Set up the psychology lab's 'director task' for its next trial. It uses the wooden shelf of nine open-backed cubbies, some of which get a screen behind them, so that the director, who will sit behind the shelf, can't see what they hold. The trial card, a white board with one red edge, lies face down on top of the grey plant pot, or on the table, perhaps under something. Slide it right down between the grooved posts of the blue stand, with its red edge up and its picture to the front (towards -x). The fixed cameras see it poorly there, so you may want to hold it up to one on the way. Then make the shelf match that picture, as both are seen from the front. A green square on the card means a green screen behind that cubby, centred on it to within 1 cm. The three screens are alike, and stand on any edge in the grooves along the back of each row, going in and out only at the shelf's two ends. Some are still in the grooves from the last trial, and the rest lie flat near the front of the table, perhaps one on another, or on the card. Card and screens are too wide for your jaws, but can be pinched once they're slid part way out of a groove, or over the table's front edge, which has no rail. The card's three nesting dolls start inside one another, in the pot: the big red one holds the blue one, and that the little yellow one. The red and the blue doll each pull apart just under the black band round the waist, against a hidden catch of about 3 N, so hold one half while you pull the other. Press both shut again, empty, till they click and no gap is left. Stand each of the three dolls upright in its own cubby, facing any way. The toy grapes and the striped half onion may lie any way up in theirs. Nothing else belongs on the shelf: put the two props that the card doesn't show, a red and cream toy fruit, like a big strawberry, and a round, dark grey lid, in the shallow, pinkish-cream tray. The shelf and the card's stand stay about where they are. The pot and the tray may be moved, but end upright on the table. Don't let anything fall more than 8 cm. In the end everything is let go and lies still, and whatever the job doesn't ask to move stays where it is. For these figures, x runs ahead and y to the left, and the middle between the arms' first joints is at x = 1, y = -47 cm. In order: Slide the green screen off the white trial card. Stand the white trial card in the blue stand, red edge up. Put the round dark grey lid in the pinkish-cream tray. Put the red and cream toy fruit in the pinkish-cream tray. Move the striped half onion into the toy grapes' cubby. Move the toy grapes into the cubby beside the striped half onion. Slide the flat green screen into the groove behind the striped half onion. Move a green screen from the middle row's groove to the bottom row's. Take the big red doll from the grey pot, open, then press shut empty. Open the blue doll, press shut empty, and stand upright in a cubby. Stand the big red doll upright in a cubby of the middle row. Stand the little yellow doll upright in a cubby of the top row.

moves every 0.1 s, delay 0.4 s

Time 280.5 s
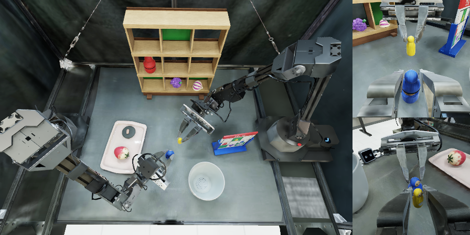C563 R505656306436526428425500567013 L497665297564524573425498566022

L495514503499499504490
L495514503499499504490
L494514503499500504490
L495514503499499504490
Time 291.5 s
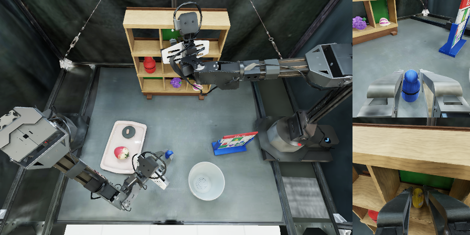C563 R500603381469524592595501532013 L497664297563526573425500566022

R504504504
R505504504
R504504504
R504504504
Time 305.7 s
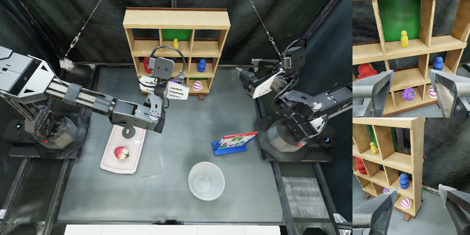C563 R557603354447517583584501554060 L497611356525520595403499526055

L473498495501505501506
L468499495501506502506
L462497495501506502500
L473499495501505502500
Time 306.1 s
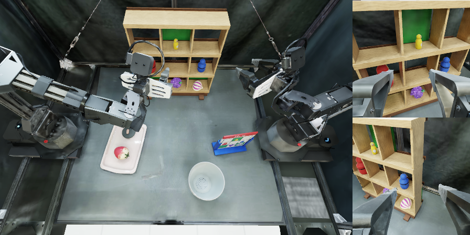C563 R557603354447517583584501554060 L485608354530520593405500531055

L473501496501505502500
L469503496502506502500
L463500496502507502500
L474503497502505503500
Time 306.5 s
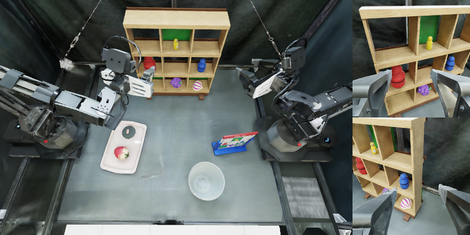C563 R557603354447517583584501554060 L474605353535520591407501536060

L474504498503505503500
L471506499503505503500
L470505499503506503500
L475504499503505503500
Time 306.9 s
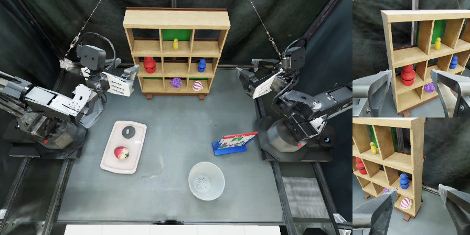C563 R557603354447517583584501554060 L462602352541519589409503541060

L486506498503504504500
L490507498503503504500
L490508498503503504500
L490507498503503504500
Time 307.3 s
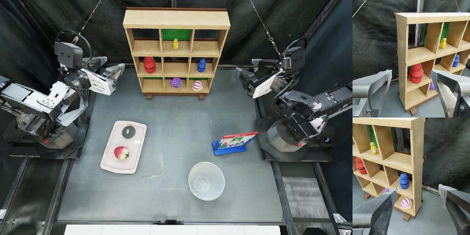C563 R557603354447517583584501554060 L451601353547518587412505547060

L493507498503502504500
L495508498503502504500
L496508498503502505500
L496507498503502505500
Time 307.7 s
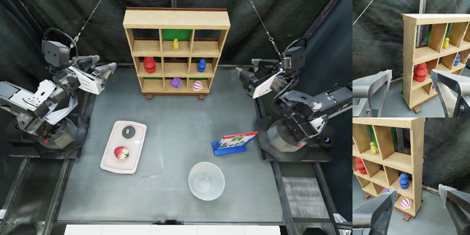C563 R557603354447517583584501554060 L445601353550517585413505550060

L496507498503502505500
L498507497503502504500
L501507497503501505500
L503506497503500505500
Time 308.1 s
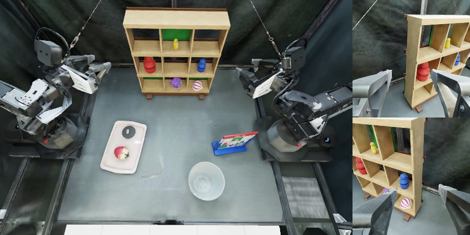C563 R557603354447517583584501554060 L441601353551516584414506551060

L504507497503500505500
L505507497503501505500
L505507497503501505500
L506507496503501505500
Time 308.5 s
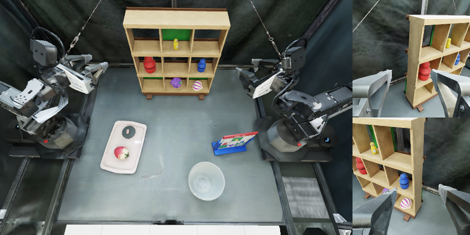C563 R557603354447517583584501554060 L439601353552516584415506552060

L505505497502501504500
L503503498
L501502499
hold
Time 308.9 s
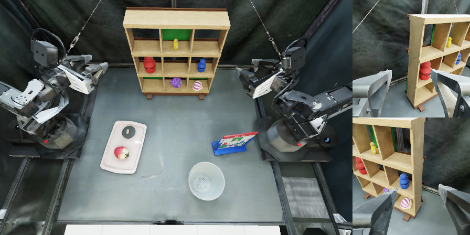C563 R557603354447517583584501554060 L439602353552516584415504552060

hold
hold
hold
hold
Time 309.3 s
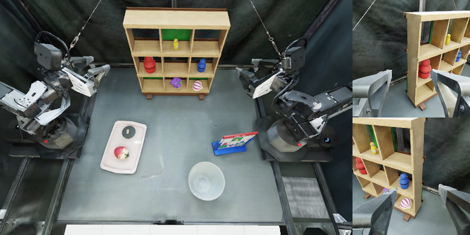C563 R557603354447517583584501554060 L440603353552516584415501553060

hold
hold
hold
hold
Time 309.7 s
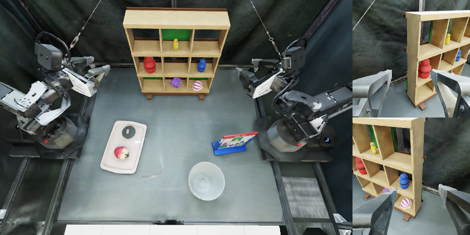C563 R557603354447517583584501554060 L441603353552516584415501553060

hold
hold
hold
hold
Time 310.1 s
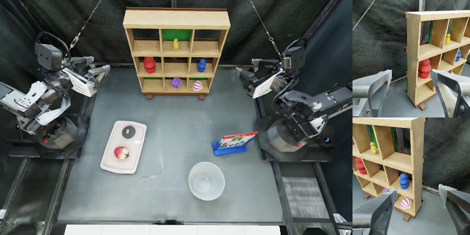C563 R557603354447517583584501554060 L441603353552516584415501553060

hold
hold
hold
hold
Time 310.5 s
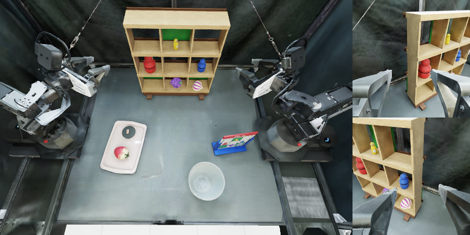C563 R557603354447517583584501554060 L441603353552516584415501553060

done
